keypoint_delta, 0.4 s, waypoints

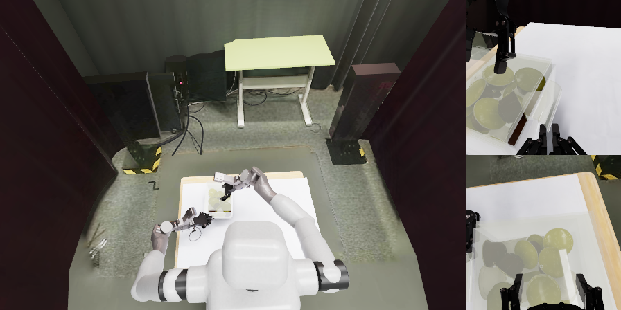R -80 1282 619, -58 81 7, 12 0 99, 70. L -137 1332 489, 89 34 32, 34 0 -94, 7. Camera 1405, -1 82 57, 100 2 0

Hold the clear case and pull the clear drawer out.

R502503499502501501503503500 L500499461497501506502501492
